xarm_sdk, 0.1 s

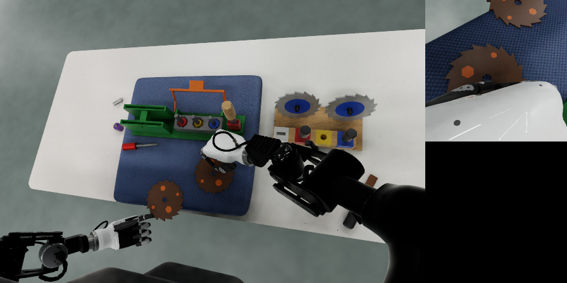R 316 19 71, -48 44 -76, 58 81 11, 0, tips -36 136 215, -32 152 203, -40 120 159, -60 125 150, -80 130 142. L 159 174 46, 64 -77 1, 2 -1 -100, 22, tips 36 126 222, 32 165 207, 41 123 159, 61 128 151, 82 135 145. Camera 228 -136 745, 22 23 -95, 14 -97 -20
right.set_servo_cartesian([315.8, 18.9, 71.1, 171.8, -40.1, 149.9])
right.set_gripper_position(0)
right.move_thumb(-36.3, 135.8, 215.4)
right.move_index(-31.6, 151.5, 202.7)
right.move_middle(-39.5, 119.9, 158.6)
right.move_ring(-60.1, 124.9, 150.0)
right.move_little(-80.2, 129.9, 142.0)
left.set_servo_cartesian([158.5, 174.0, 46.1, -89.2, 0.5, -140.1])
left.set_gripper_position(203)
left.move_thumb(36.2, 126.0, 221.9)
left.move_index(32.0, 164.9, 207.5)
left.move_middle(41.0, 122.8, 159.3)
left.move_ring(61.4, 127.9, 151.2)
left.move_little(81.8, 134.7, 144.8)

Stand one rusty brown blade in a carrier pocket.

right.set_servo_cartesian([316.0, 18.9, 71.0, 171.8, -40.1, 150.0])
right.move_thumb(-36.2, 135.3, 215.7)
right.move_index(-31.6, 152.2, 202.9)
left.set_servo_cartesian([161.4, 170.7, 47.2, -89.1, 0.4, -140.2])
left.set_gripper_position(238)
left.move_thumb(36.2, 126.9, 221.6)
left.move_index(32.1, 164.4, 207.4)
